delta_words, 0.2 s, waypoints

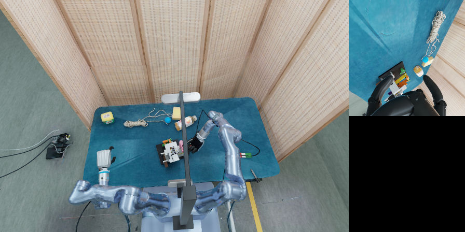R 41 1204 533, -100 0 -1, 0 100 1, 19, tips -29 100 108, -50 115 132, -52 87 95, -55 85 65, -70 83 53. L -403 1200 491, 46 69 56, -12 -57 81, 51, tips 25 94 124, 45 132 140, 38 76 82, 48 74 63, 62 70 51. Camera 1406, -1 84 54, 100 1 0

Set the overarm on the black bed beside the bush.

R down 2 tipaway 0 close 19t500500500i500500500 L right 0 tipaway 0 open 2t500500500i500500500l500500500
